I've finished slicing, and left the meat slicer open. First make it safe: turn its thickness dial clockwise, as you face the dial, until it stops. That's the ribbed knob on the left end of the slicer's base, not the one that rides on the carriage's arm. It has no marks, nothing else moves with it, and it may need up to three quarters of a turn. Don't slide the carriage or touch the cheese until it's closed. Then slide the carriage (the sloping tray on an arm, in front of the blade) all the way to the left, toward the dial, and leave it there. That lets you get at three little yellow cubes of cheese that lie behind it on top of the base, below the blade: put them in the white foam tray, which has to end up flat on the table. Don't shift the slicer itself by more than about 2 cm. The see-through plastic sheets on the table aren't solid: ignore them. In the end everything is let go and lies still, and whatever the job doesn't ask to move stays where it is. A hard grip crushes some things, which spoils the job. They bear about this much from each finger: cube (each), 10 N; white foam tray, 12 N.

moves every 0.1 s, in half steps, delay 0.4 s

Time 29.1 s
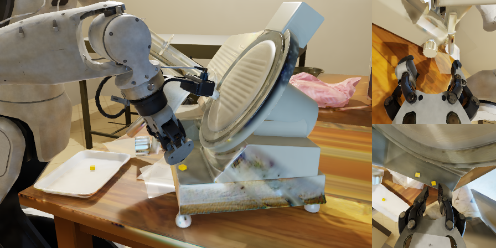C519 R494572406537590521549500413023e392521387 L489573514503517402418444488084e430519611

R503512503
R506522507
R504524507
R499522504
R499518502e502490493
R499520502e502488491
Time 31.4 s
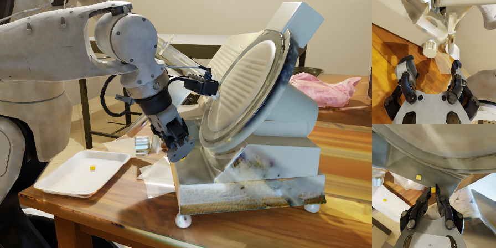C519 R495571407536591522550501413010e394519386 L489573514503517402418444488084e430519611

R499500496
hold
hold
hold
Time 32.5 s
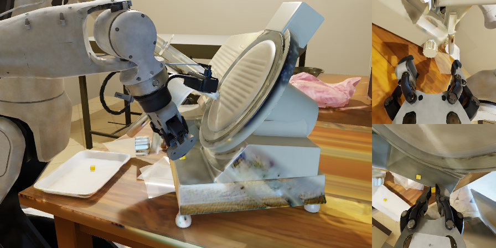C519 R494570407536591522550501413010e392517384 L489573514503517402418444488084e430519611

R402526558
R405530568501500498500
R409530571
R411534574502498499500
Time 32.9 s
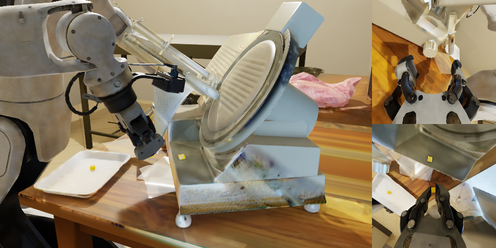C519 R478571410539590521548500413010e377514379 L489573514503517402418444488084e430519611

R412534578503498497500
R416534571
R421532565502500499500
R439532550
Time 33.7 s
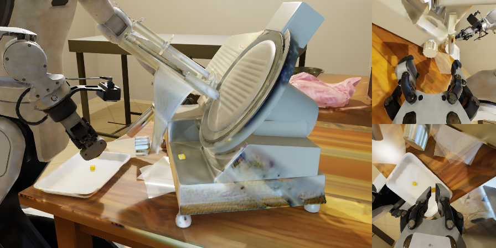C519 R446582435544587522546499411010e357505377 L489573514503517402418444488084e430519611

R484550511e490532517
R491530507e491522513
R495512504
hold
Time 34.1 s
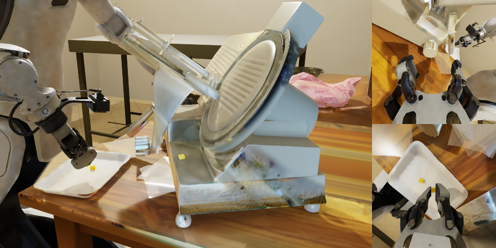C519 R440590440545586523547500412010e355507378 L489573514503517402418444488084e430519611

hold
hold
R501500502500500500514
R501498502500500500514
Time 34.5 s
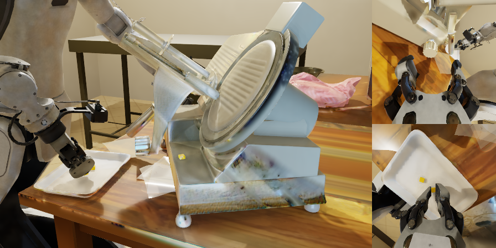C519 R438595441544587524547500412010e354511380 L489573514503517402418444488084e430519611

R502468499500500500510
R504440499
R526426482498504501500
R545430469497508503500
R575442448497512503500
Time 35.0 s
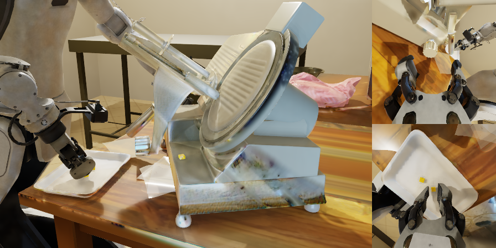C519 R438594441544587524547501412022e354510379 L489573514503517402418444488084e430519611

R591456440497514503500
R600464433495516504500
R600464435497514505500
R603466438497514505500
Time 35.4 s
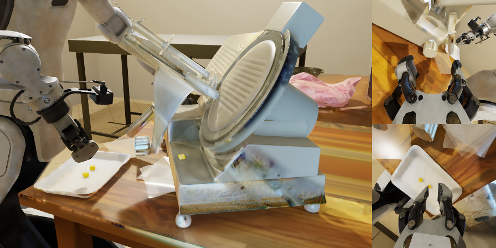C519 R443582437541589521543501410023e356508378 L489573514503517402418444488084e430519611

R605466438497516505500e581540521
R602470455499514504500
R601474466499512502500
R596486494498506501500
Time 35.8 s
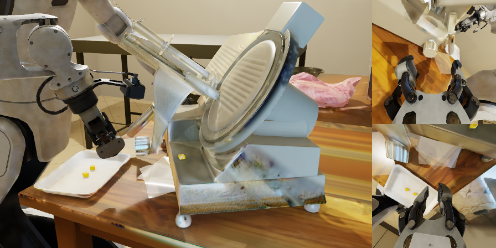C519 R461576424538591515534501406023e367515380 L489573514503517402418444488084e430519611

R594496516
R574502527e578490520
R559502525e563480512
R532500510
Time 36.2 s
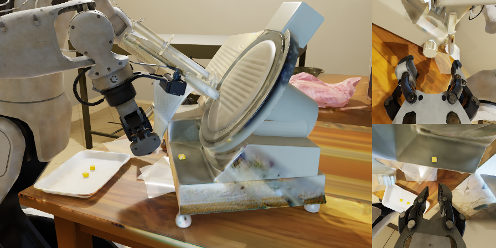C519 R480572415536593510526500403023e383521384 L489573514503517402418444488084e430519611

R512498505
hold
hold
hold
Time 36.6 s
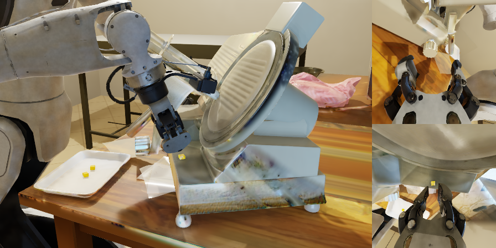C519 R494572419537593510526500403023e396521388 L489573514503517402418444488084e430519611

R503510503
R507520504
R505524503
R501522502e505490495
R500518500e504488493
R498516494
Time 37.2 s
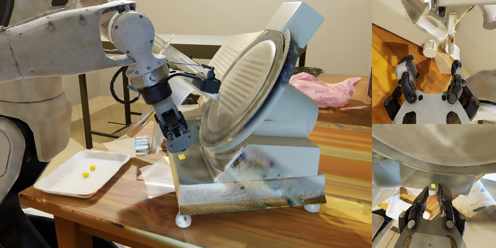C519 R495573419537592510525500403023e398520389 L489573514503517402418444488084e430519611

R499510496
R498506499
R499502498501502502485
R499502498501502502485
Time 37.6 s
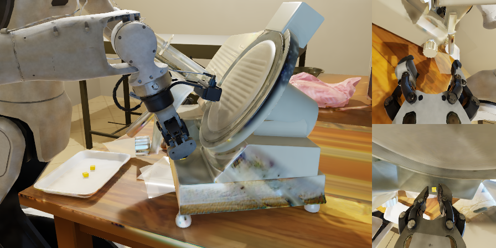C519 R496577420537592510526500403023e399520389 L489573514503517402418444488084e430519611

R500500500500500500491
hold
hold
hold
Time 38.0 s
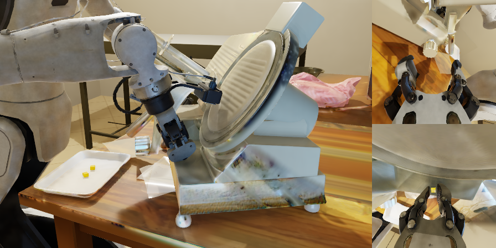C519 R496578420536593510525500403014e399520389 L489573514503517402418444488084e430519611

R498484499
R496470499
R497462497
R497464497e503472482
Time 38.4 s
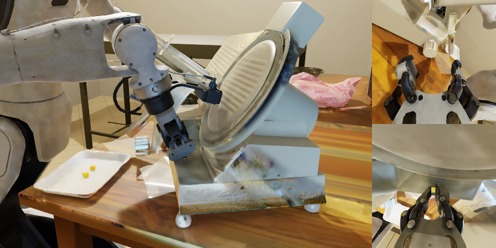C519 R496578420536593510525500403009e399520389 L489573514503517402418444488084e430519611

R499478496e505476486
R503490495
hold
hold
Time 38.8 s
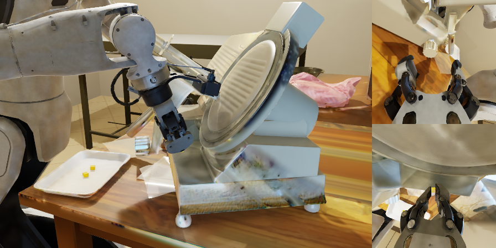C519 R495573420536593510525501403009e398518388 L489573514503517402418444488084e430519611

hold
R468498488
R437498476
R404506477
R389512487
R382522508500496500500
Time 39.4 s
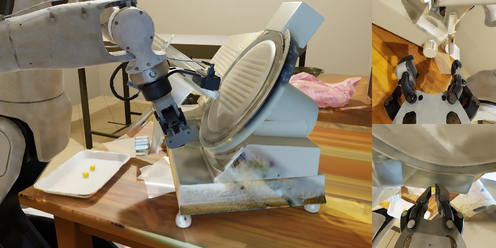C519 R494570419537593510526500403009e397515385 L489573514503517402418444488084e430519611

R386528521
R386534538501496502500
R388538545501494502500
R393542548501494502500
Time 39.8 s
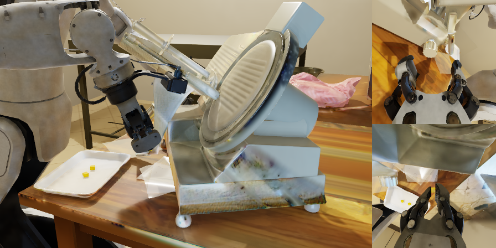C519 R476572416537592510525500403009e381512379 L489573514503517402418444488084e430519611

R395542548501494502500
R415540538
R431540529
R453546517
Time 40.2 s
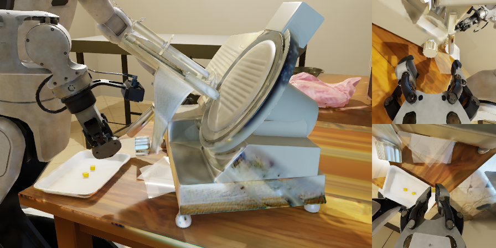C519 R455578423538592511528500404009e366506375 L489573514503517402418444488084e430519611

R462552513
R474554505
R481554505
R488532503
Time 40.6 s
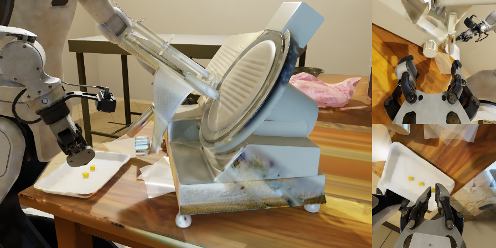C519 R441585430538592512530500405009e360503375 L489573514503517402418444488084e430519611

R492512502
hold
hold
R501500502499498498515
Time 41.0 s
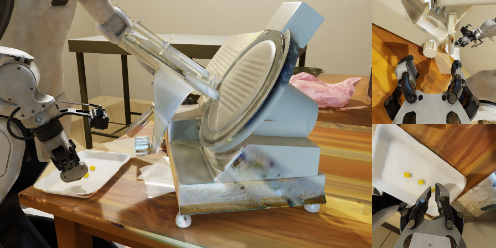C519 R436595431537592512530500405009e359505376 L489573514503517402418444488084e430519611

R500500500499498498515
R498468501500500500510
R498438499
R499414480
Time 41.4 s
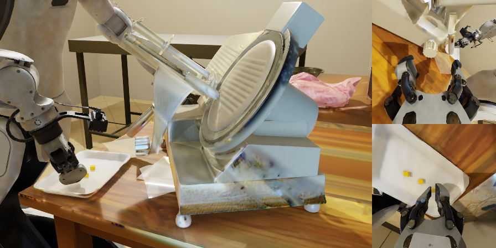C519 R436596431537592512530500405011e358505376 L489573514503517402418444488084e430519611

R491410459
R490430447
R488450449
R493476467
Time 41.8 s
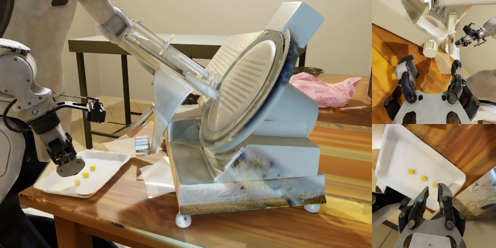C519 R435588431536592512530501405023e357500375 L489573514503517402418444488084e430519611

R500490485
hold
hold
hold
